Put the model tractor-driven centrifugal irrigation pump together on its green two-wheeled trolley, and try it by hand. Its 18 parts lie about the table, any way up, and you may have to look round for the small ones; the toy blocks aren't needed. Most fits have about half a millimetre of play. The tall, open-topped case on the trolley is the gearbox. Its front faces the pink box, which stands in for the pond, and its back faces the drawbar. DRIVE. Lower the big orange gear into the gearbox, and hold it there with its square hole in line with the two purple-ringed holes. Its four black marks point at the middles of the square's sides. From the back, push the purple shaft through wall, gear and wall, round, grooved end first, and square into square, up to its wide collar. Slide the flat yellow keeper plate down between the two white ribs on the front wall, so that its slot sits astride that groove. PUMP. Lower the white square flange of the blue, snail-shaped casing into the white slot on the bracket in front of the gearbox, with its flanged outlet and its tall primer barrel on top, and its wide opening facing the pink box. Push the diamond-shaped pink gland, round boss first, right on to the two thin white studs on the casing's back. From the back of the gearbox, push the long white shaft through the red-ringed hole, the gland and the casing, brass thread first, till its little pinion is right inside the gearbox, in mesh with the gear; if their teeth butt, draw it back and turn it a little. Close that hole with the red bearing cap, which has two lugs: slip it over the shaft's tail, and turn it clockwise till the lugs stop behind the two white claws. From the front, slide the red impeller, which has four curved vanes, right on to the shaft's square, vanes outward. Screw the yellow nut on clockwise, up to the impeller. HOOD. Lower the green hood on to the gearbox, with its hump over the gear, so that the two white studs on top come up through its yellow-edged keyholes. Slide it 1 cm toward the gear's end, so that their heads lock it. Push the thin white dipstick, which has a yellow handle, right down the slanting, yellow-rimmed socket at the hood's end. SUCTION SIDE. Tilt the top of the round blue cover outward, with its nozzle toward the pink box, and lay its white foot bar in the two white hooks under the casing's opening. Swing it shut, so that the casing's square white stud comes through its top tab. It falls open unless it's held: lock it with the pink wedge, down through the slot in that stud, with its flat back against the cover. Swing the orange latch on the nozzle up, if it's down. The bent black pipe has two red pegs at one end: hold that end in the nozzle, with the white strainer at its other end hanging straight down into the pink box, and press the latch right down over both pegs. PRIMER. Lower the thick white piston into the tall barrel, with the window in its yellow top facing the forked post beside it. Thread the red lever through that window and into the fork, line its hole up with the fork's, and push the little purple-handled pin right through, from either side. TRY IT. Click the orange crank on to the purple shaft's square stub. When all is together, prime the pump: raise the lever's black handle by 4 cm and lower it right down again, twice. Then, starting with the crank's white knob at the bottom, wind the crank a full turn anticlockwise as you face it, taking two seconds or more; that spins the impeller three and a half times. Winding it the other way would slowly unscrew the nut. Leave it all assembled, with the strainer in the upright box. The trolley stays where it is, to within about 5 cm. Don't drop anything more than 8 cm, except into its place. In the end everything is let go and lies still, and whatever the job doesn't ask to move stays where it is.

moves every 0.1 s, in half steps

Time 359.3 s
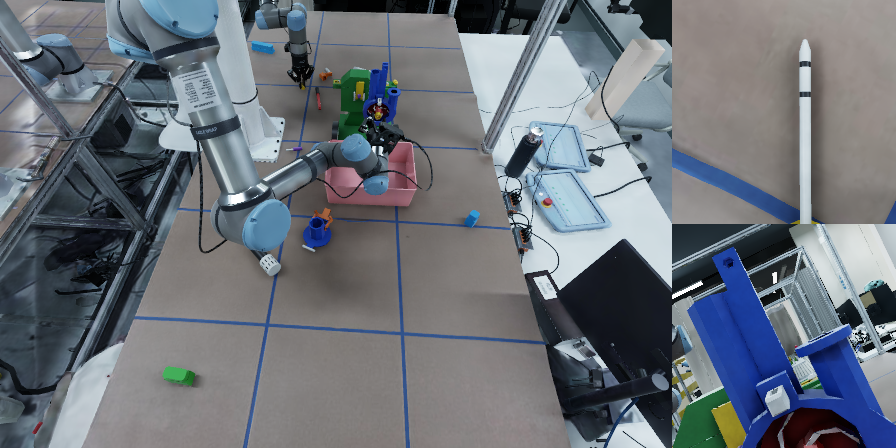C555 R533698501507499600590544494046 L452752626500600500591500542015

L500500498500500500484
L500488500500500500484
L500476498500500500484
L500464500
L500458504
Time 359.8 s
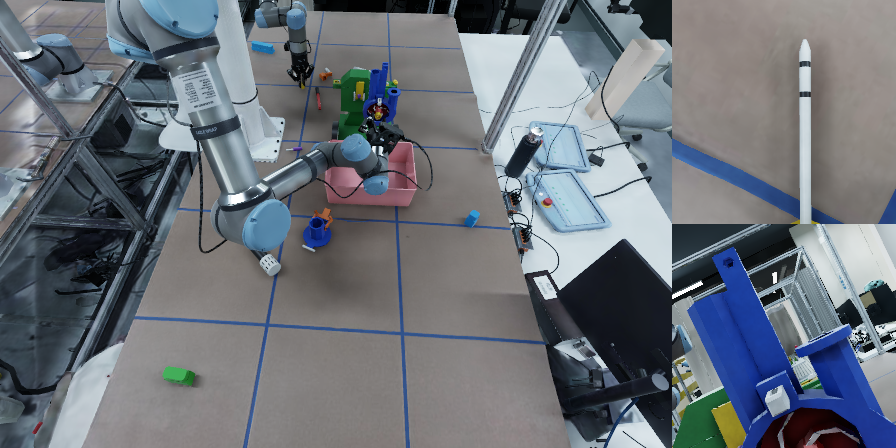C555 R533698501507499600590544494046 L452750625500600499591500542015

L502454504
L502464504
L502476504
L502486504
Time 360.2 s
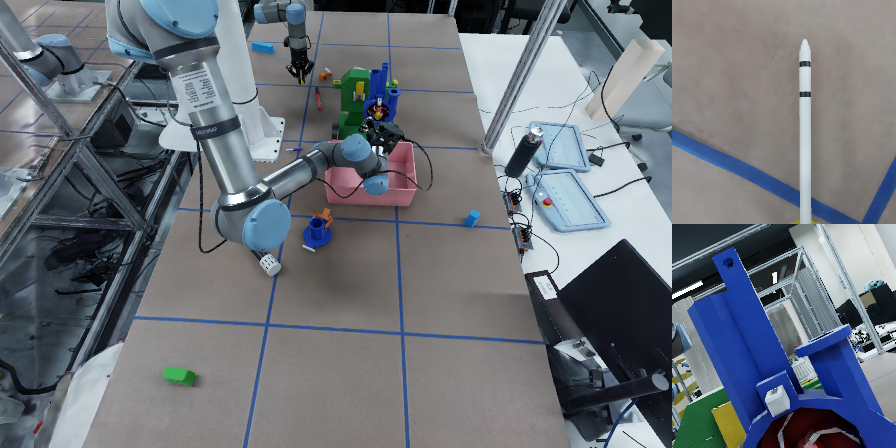C555 R533698501507499600590544494046 L452745625500600499591500542015

L501494506
L501496506
L501498506
L500500504
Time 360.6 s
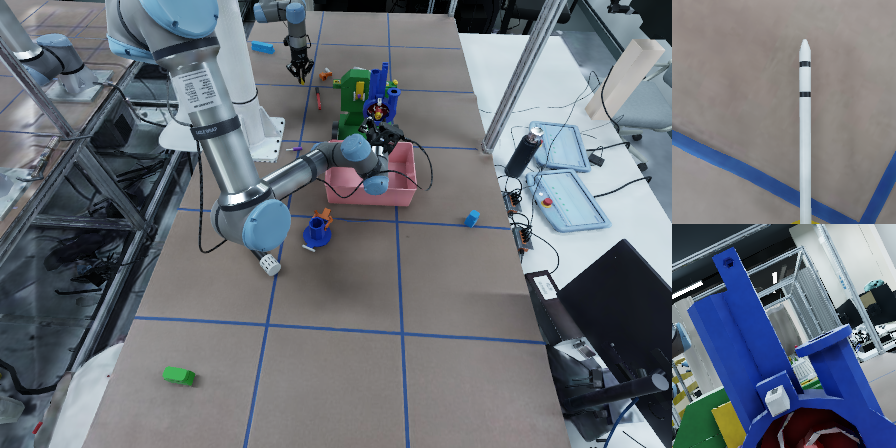C555 R533698501507499600590544494046 L452744626500600500591500542015

hold
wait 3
L509500491496498498490
L531494469488492497490
L566484433475482494490
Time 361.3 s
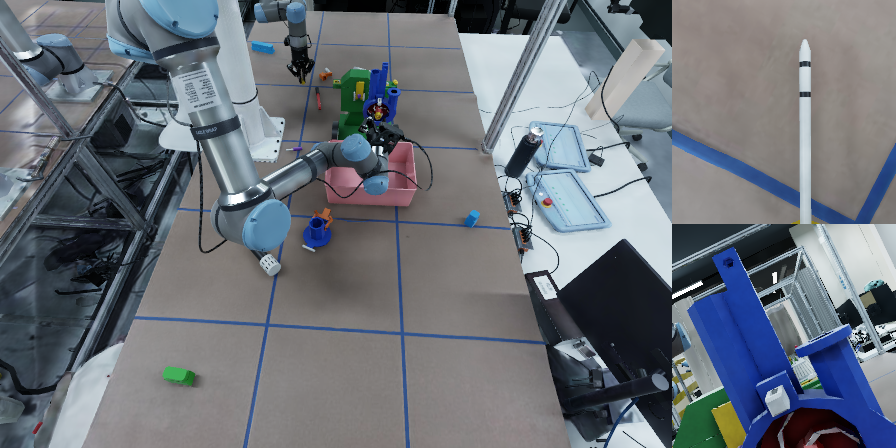C555 R533698501507499600590544494046 L454744625500600498590500543015

L610468393459472492490
L659442356443464487490
L705408332426458485490
L672418365439468488490
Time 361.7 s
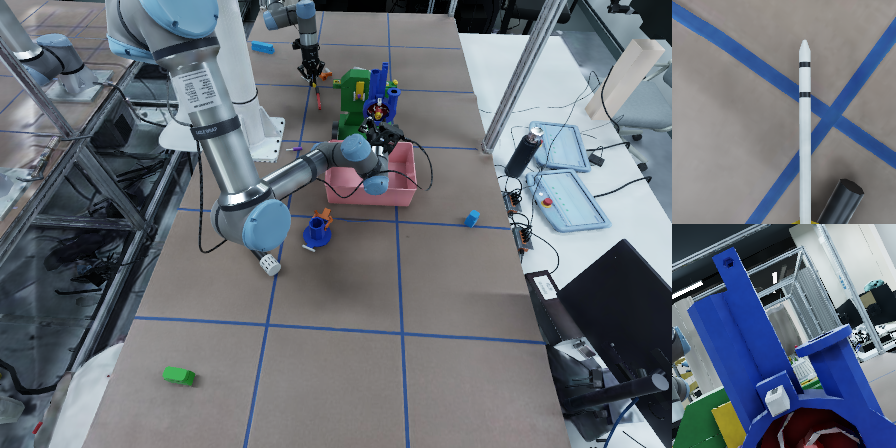C555 R533698501507499600590544494046 L470739610506597478584507554015

L702382360432468484490
L726344364426472481490
L683366394440478484490
L707324398432480478490
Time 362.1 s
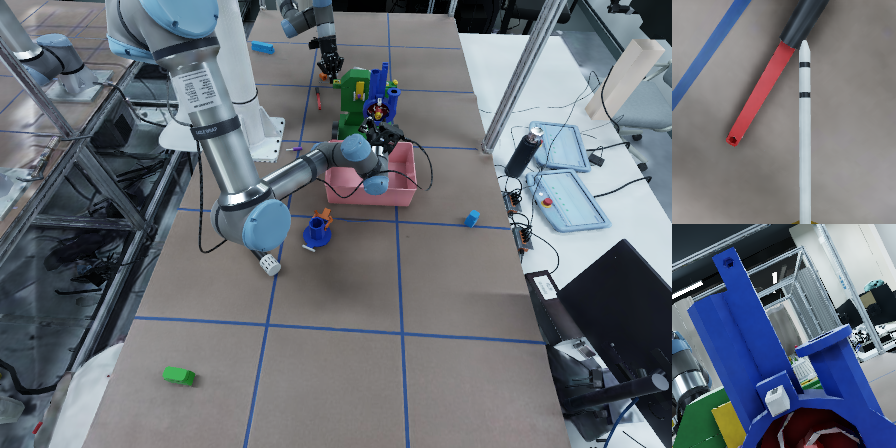C555 R533698501507499600590544494046 L495724594517587453577518561015

L652364429450488483490
L674322433442490479490
L685286442437494474490
L649320458448496479490
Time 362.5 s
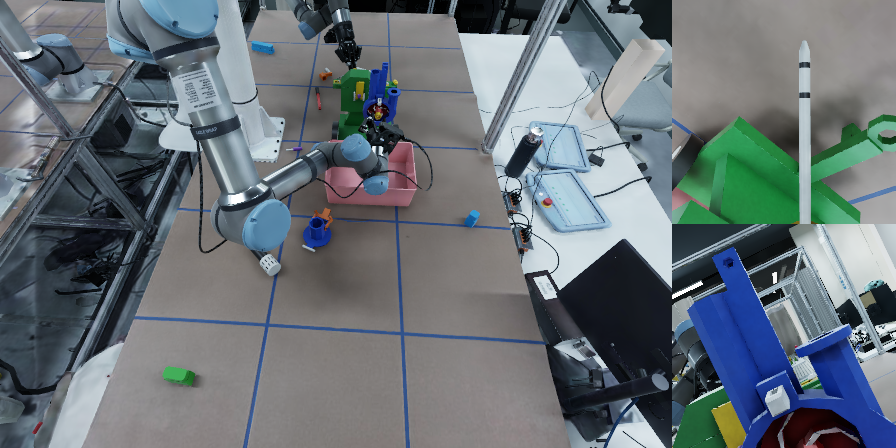C555 R533698501507499600590544494046 L516703586527571435576526559015

L652294467447500475490
L641286482449504473490
L632282493453506472490
L611300501459508474490
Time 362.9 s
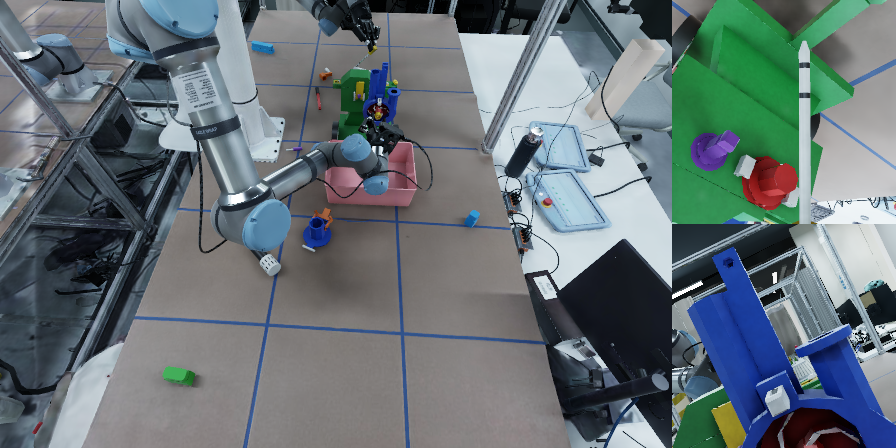C555 R533698501507499600590544494046 L533679583533552421580530553015

L581342504470506479490
L551394505481506486490
L528438503487504491490
L516466500493502495490
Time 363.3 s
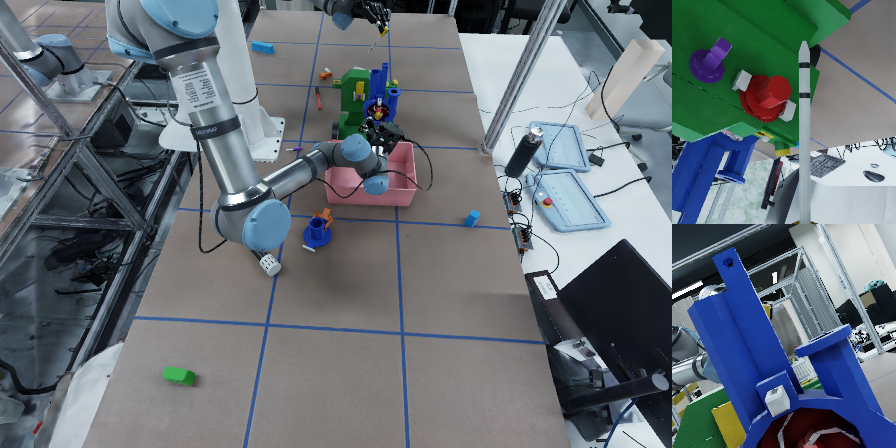C555 R533698501507499600590544494046 L541664584534542416583529548015

L508484499
L504492498
L502496498
L502496498
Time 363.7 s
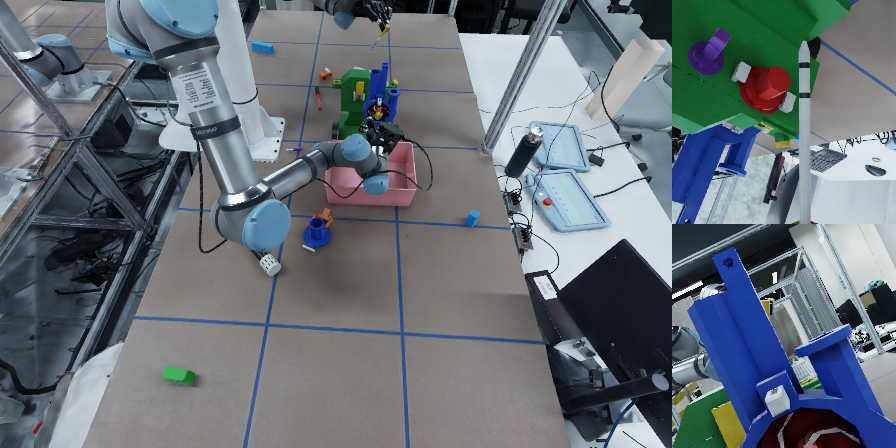C555 R533698501507499600590544494046 L541662584534541415583529548015

hold
hold
L514504483498498500490
L551510441492496503490
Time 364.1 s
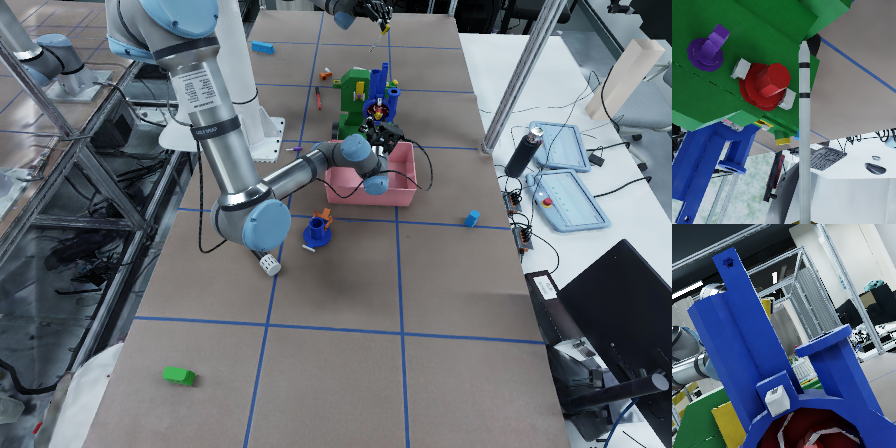C555 R533698501507499600590544494046 L542662583535540415583529548015

L595516378482492506490
L633516312475490508490
L650508267469488511490
L618502306475490508490
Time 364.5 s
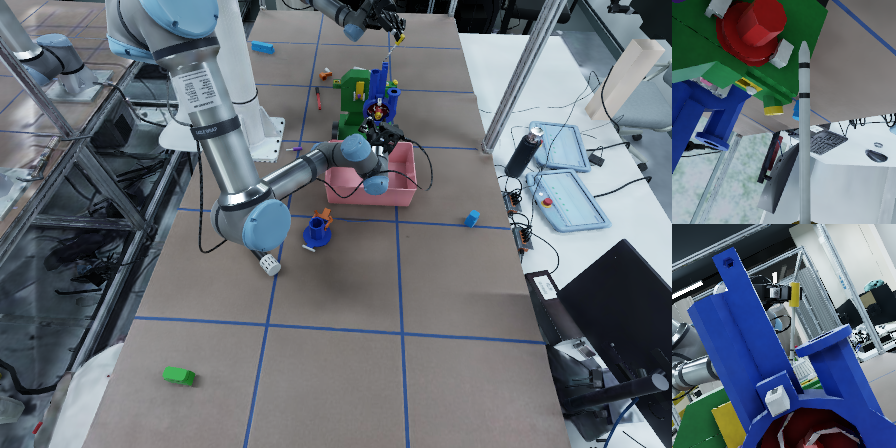C555 R533698501507499600590544494046 L557664565537533413580535548015

L604494307475492508490
L575490344481494508490
L550494389486496505490
L529496427490498503490
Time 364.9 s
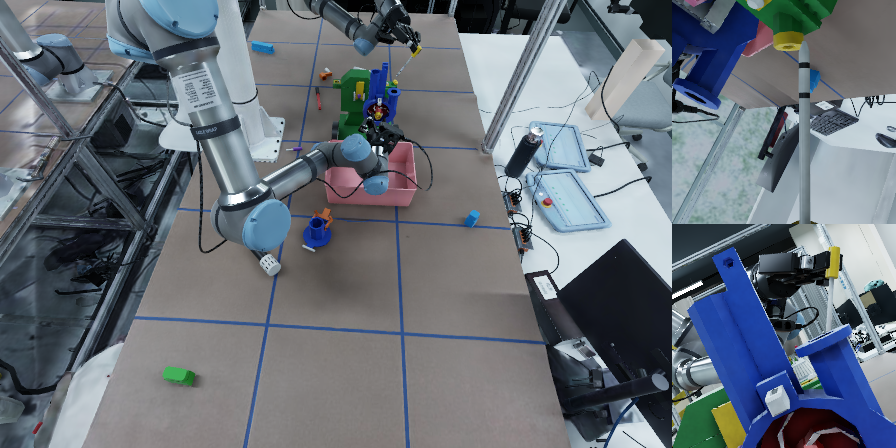C555 R533698501507499600590544494046 L567662545539527412578542547015

L512500461
L504502480
L499502490
L497502494
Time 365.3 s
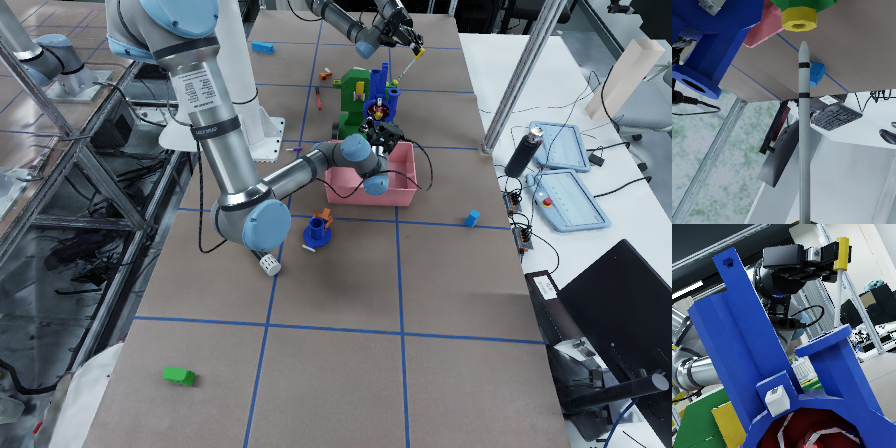C555 R533698501507499600590544494046 L569662542539525412577543547015

L498502496
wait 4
L498500502
L496498504
L496502504
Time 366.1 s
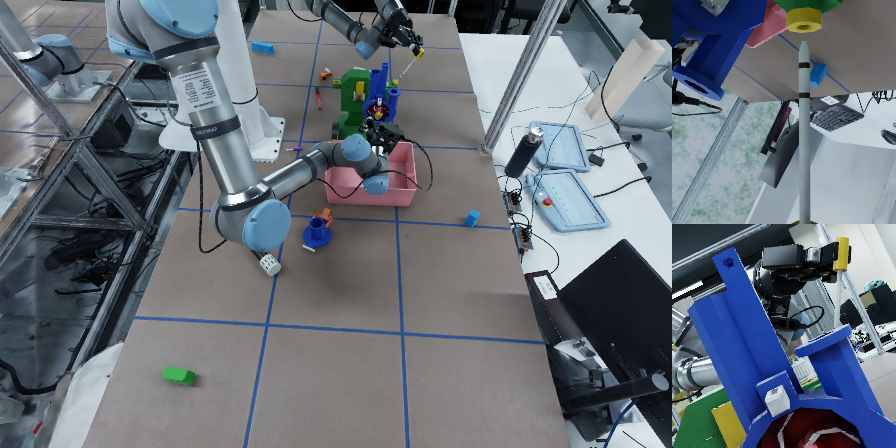C555 R533698501507499600590544494046 L568662541539525411578543546015

L494506505
L494508505
L494510503
L494510503
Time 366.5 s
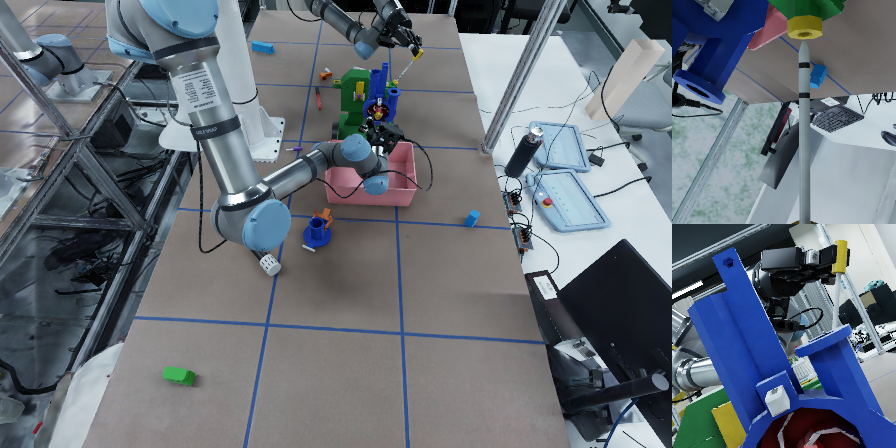C555 R533698501507499600590544494046 L568663542539525411577543546015

L494510503
L496508502
L496508502
L496508502
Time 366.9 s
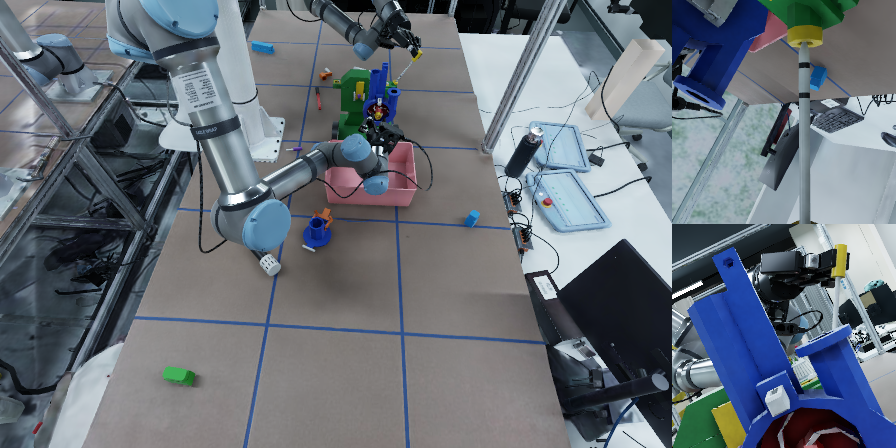C555 R533698501507499600590544494046 L567664542539525411577543546015

L496508502
L496508502
L496508502
L496508502
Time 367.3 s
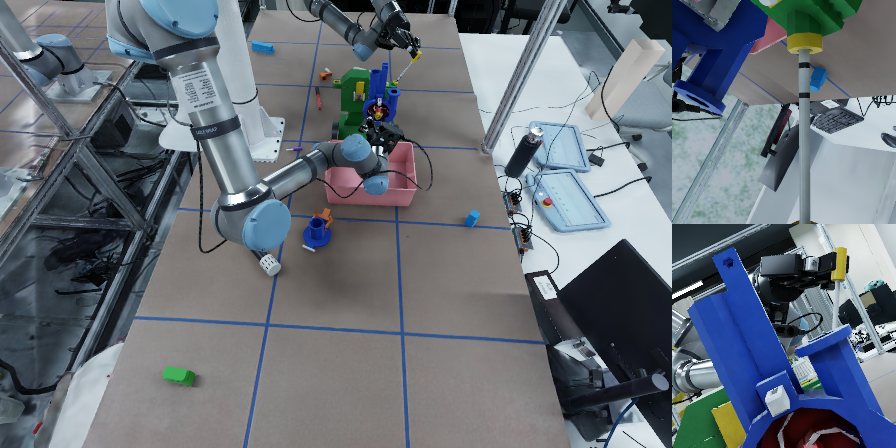C555 R533698501507499600590544494046 L567665542539525411577543546015

L496508502
L496508500
L496508500
L496506500
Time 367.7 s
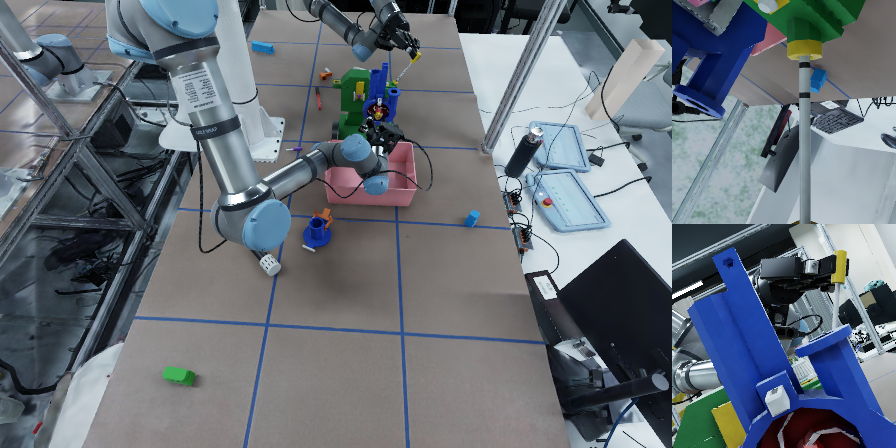C555 R533698501507499600590544494046 L566666542539525412577543546015

L498506502
L498504502
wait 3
L494512503
L488520501
L484530502
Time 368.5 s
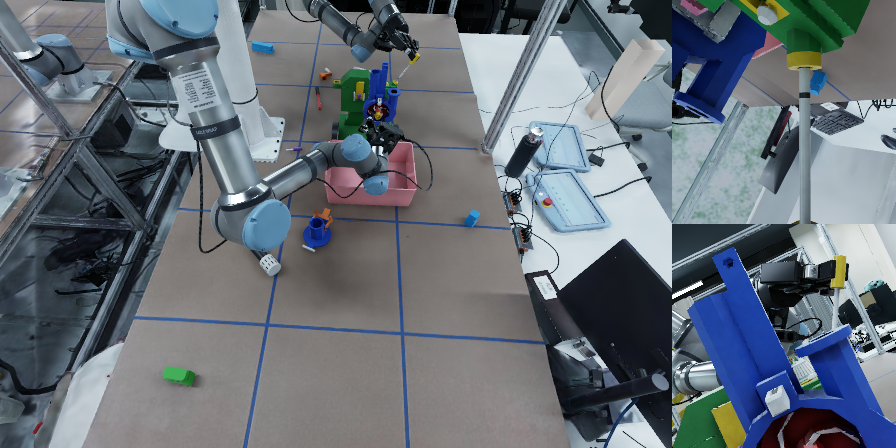C555 R533698501507499600590544494046 L565667542539525412577543546015

L480534502
L478538502
L478540502
L478542500
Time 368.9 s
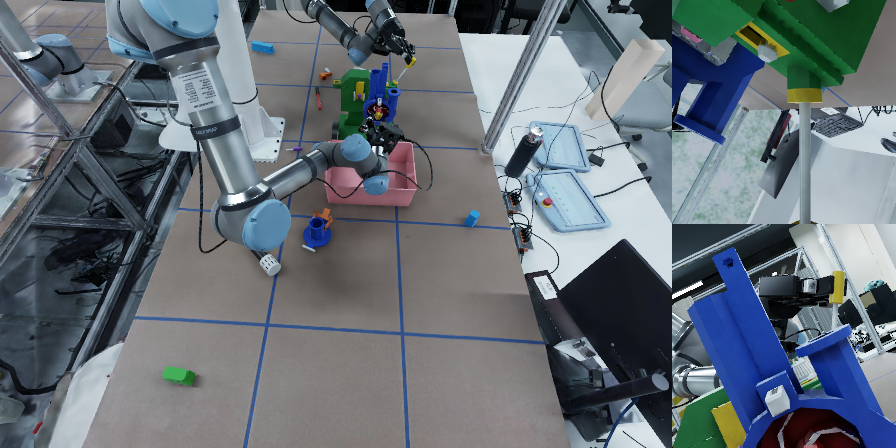C555 R533698501507499600590544494046 L563671542539525412577543547015

L478540500
L482532500
L484530502
L484528502
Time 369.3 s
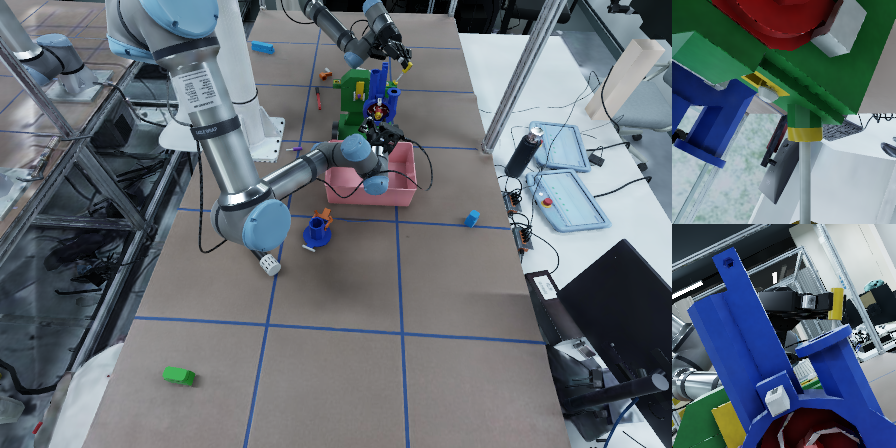C555 R533698501507499600590544494046 L560676542539525412577543547015

L486526501
L486526501
L486526501
L488524501
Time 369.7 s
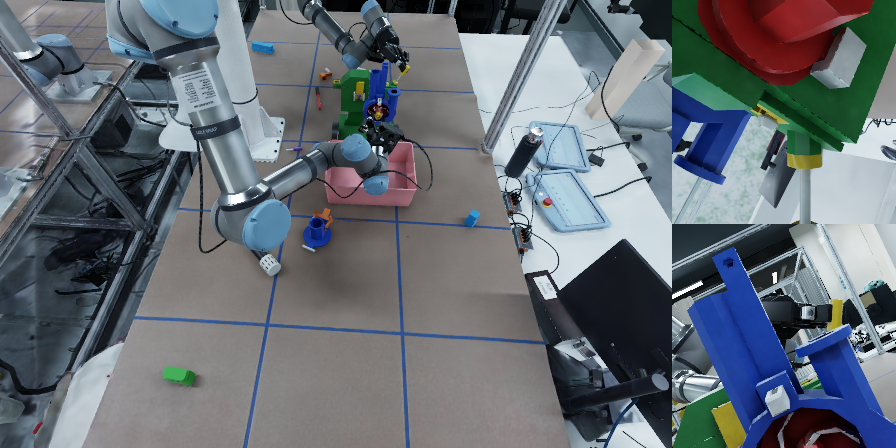C555 R533698501507499600590544494046 L559678542539525412577543547015

L488522501
L490520499
L490518499
L492518499
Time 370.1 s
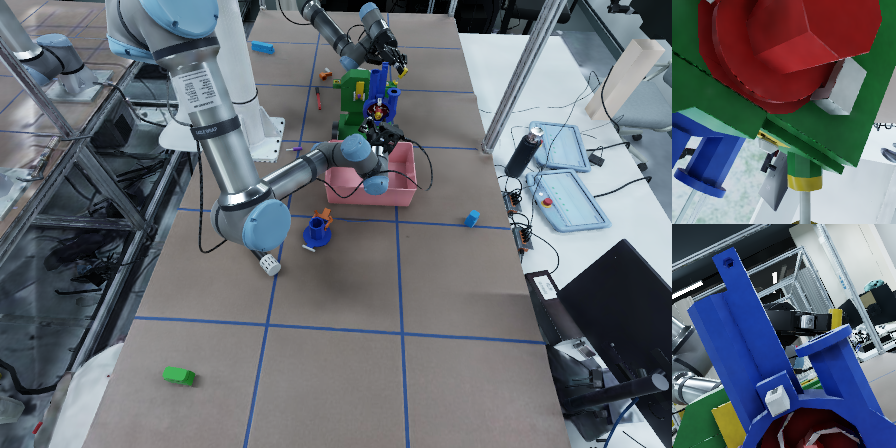C555 R533698501507499600590544494046 L557681542539525412577543547015

L492516501
L492514501
L494514501
L494510501
